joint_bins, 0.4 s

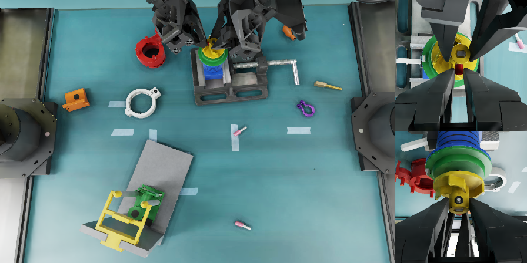R joints -29 7 12 24 49 134, 175 -30 162, -4 51 -86, -100 -7 1, 18. L joints 32 12 8 -38 48 42, 175 -2 164, -18 -60 -78, -96 -7 27, 8. Camera -142 2 673, 23 2 -97, -1 -100 -2

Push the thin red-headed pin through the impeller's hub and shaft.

128 127 129 127 127 129 111 128 128 129 127 127 130 68
